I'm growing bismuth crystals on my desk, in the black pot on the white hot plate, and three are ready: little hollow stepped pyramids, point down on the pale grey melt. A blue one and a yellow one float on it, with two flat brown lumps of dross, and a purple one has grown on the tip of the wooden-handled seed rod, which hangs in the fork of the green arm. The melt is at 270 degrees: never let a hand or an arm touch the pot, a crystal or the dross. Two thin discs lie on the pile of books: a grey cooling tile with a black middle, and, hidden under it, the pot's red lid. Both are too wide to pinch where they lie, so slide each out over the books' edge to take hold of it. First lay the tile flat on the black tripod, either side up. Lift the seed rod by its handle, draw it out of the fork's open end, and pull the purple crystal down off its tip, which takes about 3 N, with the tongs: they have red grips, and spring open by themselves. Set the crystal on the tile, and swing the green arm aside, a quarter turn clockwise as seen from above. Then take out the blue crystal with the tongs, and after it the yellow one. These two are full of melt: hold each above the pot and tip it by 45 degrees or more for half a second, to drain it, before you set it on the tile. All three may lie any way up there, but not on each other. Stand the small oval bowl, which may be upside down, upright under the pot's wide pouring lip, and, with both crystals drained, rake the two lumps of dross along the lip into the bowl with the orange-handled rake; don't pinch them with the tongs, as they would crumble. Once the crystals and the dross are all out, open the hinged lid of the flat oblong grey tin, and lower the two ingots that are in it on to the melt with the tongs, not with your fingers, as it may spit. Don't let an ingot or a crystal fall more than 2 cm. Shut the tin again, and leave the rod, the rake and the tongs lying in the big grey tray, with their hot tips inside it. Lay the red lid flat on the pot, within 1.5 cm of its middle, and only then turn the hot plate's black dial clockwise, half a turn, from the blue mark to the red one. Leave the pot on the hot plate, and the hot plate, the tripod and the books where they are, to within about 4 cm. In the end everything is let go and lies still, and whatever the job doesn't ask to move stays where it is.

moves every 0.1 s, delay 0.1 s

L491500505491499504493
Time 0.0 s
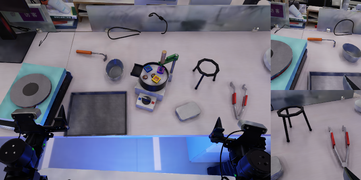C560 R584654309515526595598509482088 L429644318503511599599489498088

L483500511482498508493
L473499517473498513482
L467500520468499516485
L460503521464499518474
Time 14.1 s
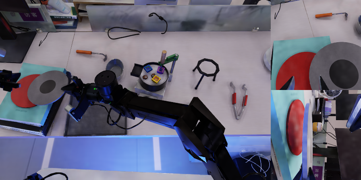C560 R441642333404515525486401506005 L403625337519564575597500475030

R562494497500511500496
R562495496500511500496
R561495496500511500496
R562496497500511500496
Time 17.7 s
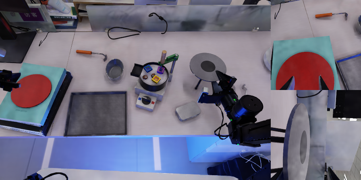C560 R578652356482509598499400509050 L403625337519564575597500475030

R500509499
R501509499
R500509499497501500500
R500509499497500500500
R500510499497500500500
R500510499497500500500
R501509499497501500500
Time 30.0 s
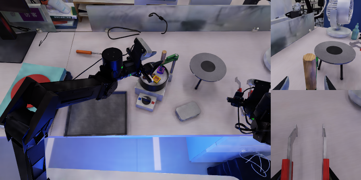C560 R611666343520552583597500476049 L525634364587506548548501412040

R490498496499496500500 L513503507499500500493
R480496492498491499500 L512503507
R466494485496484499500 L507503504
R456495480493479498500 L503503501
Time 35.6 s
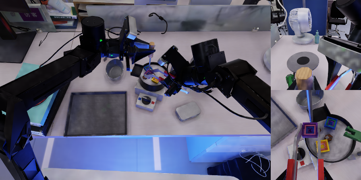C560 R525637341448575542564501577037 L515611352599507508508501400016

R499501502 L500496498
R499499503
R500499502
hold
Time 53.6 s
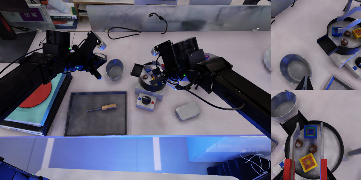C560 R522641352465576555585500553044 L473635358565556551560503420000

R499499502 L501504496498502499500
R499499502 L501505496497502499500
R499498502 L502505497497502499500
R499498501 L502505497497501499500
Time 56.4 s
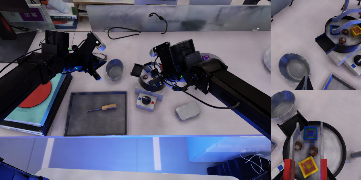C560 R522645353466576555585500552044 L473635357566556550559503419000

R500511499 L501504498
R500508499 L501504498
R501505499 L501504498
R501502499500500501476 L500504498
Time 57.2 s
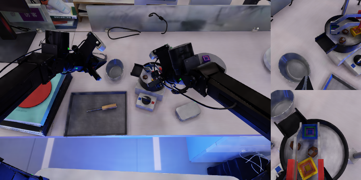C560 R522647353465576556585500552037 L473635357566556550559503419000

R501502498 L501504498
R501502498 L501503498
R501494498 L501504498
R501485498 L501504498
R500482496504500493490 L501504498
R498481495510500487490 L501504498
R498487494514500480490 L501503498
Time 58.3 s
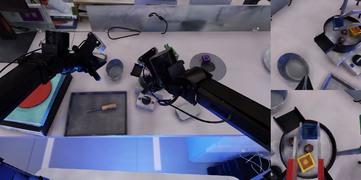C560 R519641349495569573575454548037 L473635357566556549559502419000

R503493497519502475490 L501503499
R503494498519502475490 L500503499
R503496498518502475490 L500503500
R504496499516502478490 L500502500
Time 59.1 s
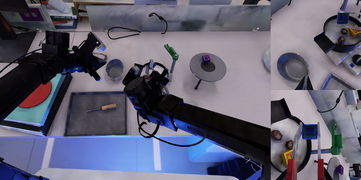C560 R518641346519543589547417530037 L473635357566556549559502419000

R504497501502502498490
R504497501 L501502499
R504496501 L501502499
R504497501
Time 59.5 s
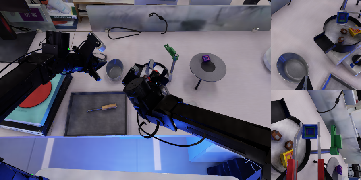C560 R518640346519543589546417530037 L473635357566556549559502419000

R505497501
R505497501
R504497500
R504497500
R505497500
R505497501
R505497501
R504497500
R504497500
R505497501
R504497501
R504497500
R504497500
R505497501
R505497501
R504497500
R504497500
R505497501
R505497501
R504497500
R504497500
R504497501
R514496497500504503490
R523495493498506508490
R538492490496508515490
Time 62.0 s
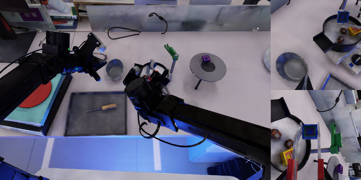C560 R521640345519544588550419530037 L473636357567557549558501419000

R546491489494509519490
R552491493493510521490
R551493497492510522490
R551494503492510522490
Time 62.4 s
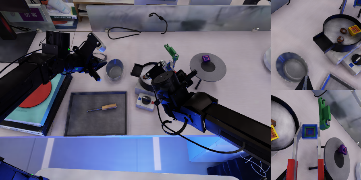C560 R539636342516556582573438528037 L473636357567557549558501419000

R550494507492509522490
R549495511492508522490
R547494513492507521490
R545492514493507521490
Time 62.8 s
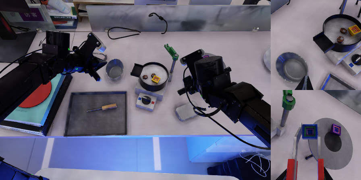C560 R560635346509567574590464523037 L473636357567557549558501419000

R545492513494507522490
R544493511493507521490
R543495509493506521490
R532503505495504516490
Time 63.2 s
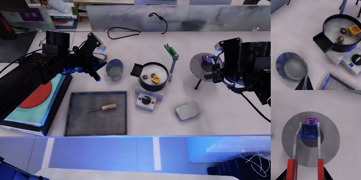C560 R581632351498574568599493511037 L473636357567557549558501419000

R520512502496502512490
R506517501498499507490
R500519501499499504490
R498514502
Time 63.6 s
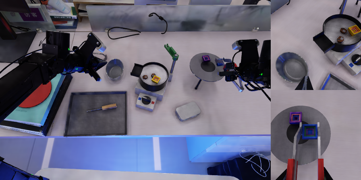C560 R585638350493576565599501510037 L473636357567557549558501419000

R498508503
R498506502
R498507502
R498504501
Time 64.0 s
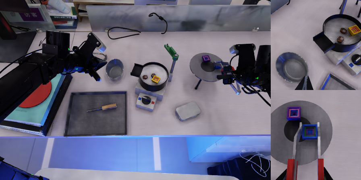C560 R585642351493576565600501510037 L473636357567557549558501419000

R499500502
R499499502501499500514
R498499501501499500505
R498499501
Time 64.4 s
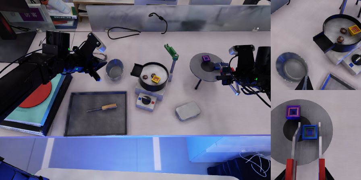C560 R585642351493575566600501510046 L473636357567557549558501419000

R499500500500499500495
hold
hold
hold
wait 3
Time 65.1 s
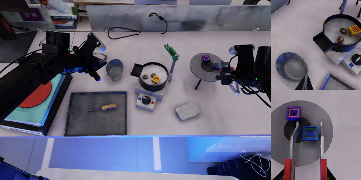C560 R585642351492575566599501510044 L473636357567557549558501419000

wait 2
R500489499
R499478499
R491471498501495500500
R484470494500491500500
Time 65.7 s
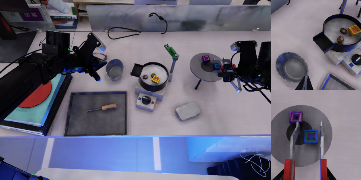C560 R583634351490575566599501514044 L473636357567557549558501419000

R464485489499480499500
R450500486498472499500
R441509484498466499500
R441509484498466498500
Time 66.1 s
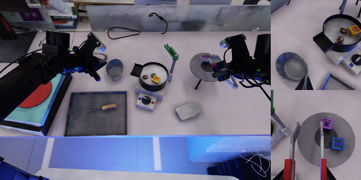C560 R567632348472575559591501542044 L473636357567557549558501419000

R441511487499466498500
R440512489499466498500
R447516493499471499500
R453517495499475499500
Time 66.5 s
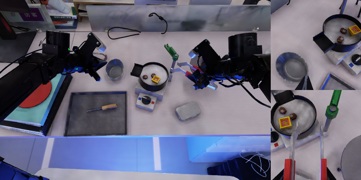C560 R545636345452577541565500576043 L473636357567557549558501419000

R468514497500483499500
R478510497500488500500
R488503499501494501500
R495500500
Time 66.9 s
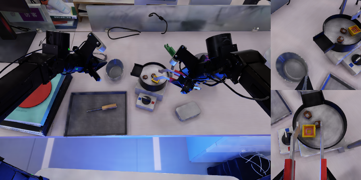C560 R535641345446578532552500586043 L473636357567557549558501419000

hold
hold
hold
hold
hold
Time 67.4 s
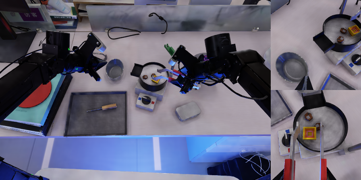C560 R535641345446578533551500586043 L473636357567557549558501419000

hold
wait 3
R500506500499500499500
R500512499
R501514500
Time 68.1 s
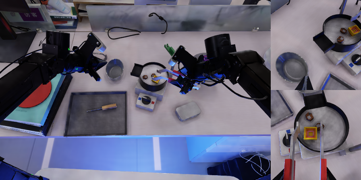C560 R535643345446578532551501586043 L473636357567557549558501419000

R501513501
R501511502
R501512502
R500509501
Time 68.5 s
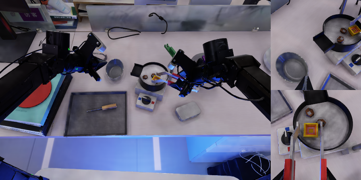C560 R535646344446578532551500586043 L473636357567557549558501419000

R500505501
R501503501499501499477
R501502501499501499477
R501502501499501499484
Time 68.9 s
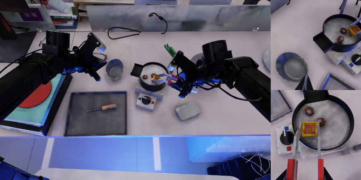C560 R535647345446578532551500586037 L473636357567557549558501419000

R501503501499501499484
R501503501499501499484
R501502501
R501502501
R501494501
R501486501
R498481501504501493490
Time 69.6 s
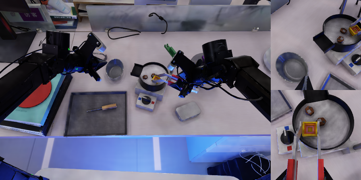C560 R535644345447579532551499586037 L473636357567557549558501419000

R496481500508501487490
R494483499512501480490
R494485501514502476490
R495488502515502474490
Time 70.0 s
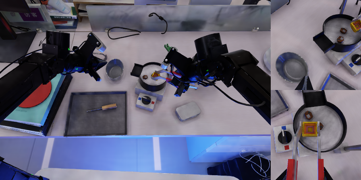C560 R531638344467584543547476585037 L473636357567557549558501419000

R496489502516503474490
R497489502517503474490
R496489503517503473490
R496489504517503473490
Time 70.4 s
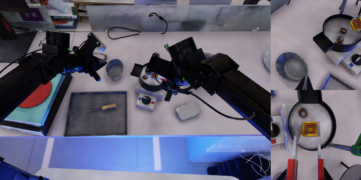C560 R527635343490582556536451579037 L473636357567557549558501419000

R497491504517504473490
R499492503515504477490
R500491504513503481490
R503492505509503488490
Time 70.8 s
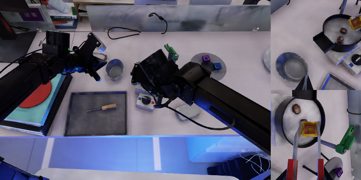C560 R523634342513572568517431570037 L473636357567557549558501419000

R505493506506503494490
R505493505504503498490
R504494505504503498490
R504494505504503498490
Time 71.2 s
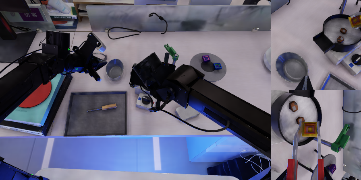C560 R524634342514571569516430569037 L473636357567557549558501419000

R504494505504503498490
R504494505504503499490
R504494505504503499490
R503496503503502499490
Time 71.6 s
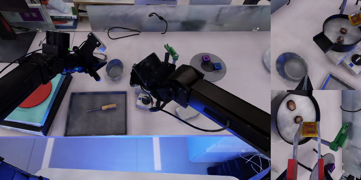C560 R524633343515570570516428568037 L473636357567557549558501419000

R503497503
R503497503
R503497502
R503497502
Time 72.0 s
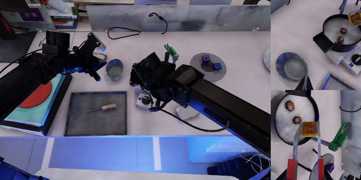C560 R524633343515570570516428568037 L473636357567557549558501419000

R503497502
R503497502
R503497502
R504497502
R503498502
R501498501
hold
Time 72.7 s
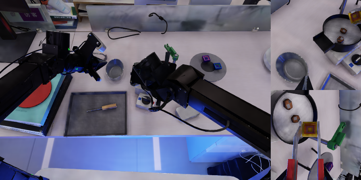C560 R524633343517569571516427567037 L473636357567557549558501419000

hold
R501499501
R501499501
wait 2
R512499501500506507490
R523499500499511514490
R533499499498516521490
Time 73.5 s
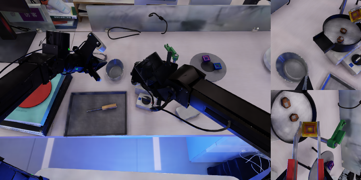C560 R529633343517570570525428565037 L473636357567557549558501419000

R535499499498518525490
R534500500498518527490
R533500500499518528490
R532500502499518528490
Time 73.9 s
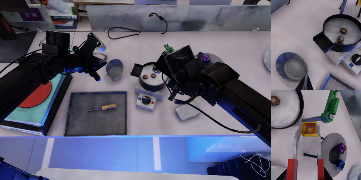C560 R546632343511575566564444552037 L473636357567557549558501419000

R531500504499518528490
R531501507499518528490
R530501508499517528490
R530499510499517528490
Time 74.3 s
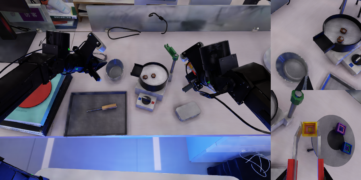C560 R561632346503577564590470532037 L473636357567557549558501419000

R530498510499516528490
R525502509499515526490
R521506509500513524490
R509515505500507516490
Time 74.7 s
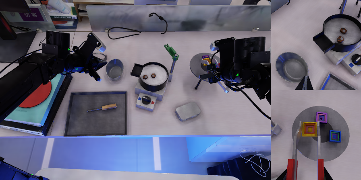C560 R573634348496577564599496510037 L473636357567557549558501419000

R498520503501501509490
R492517501501497504490
R493510502501497503490
R494507503502498502490
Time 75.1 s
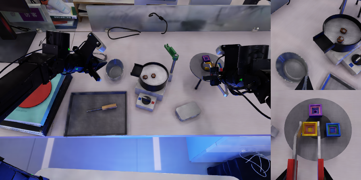C560 R574640348495577564600500509037 L473636357567557549558501419000

R495508502501498502490
R495506501500498502490
R495502501501498502490
R495501501501498502514
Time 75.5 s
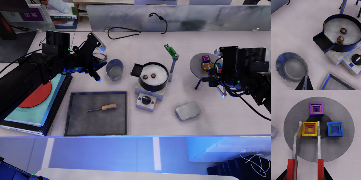C560 R573642349494576564600500509038 L473636357567557549558501419000

R496500501500498502505
R496500500500498502500
R495500499500498502500
R495501499500498502500
